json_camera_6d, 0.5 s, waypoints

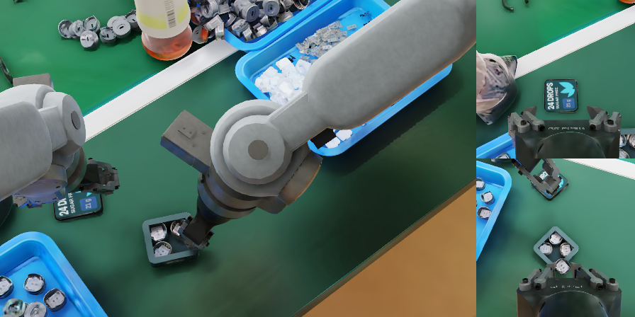R -57 99 1009, -26 36 89, 54 -71 45, 27. L -222 53 1038, -6 25 97, 98 -17 11, 86. Camera 954, 0 -53 -85
{"right": {"position": [-0.057, 0.099, 1.009], "rotation": [-0.798, -0.602, 0.015, 0.544, -0.711, 0.446], "gripper": 0.027}, "left": {"position": [-0.222, 0.053, 1.038], "rotation": [-0.192, -0.952, 0.237, 0.979, -0.170, 0.109], "gripper": 0.086}}

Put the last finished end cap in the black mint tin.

{"right": {"position": [-0.071, 0.102, 1.008], "rotation": [-0.794, -0.607, 0.011, 0.548, -0.709, 0.443], "gripper": 0.019}, "left": {"position": [-0.223, 0.052, 1.038], "rotation": [-0.194, -0.952, 0.235, 0.979, -0.173, 0.110], "gripper": 0.087}}
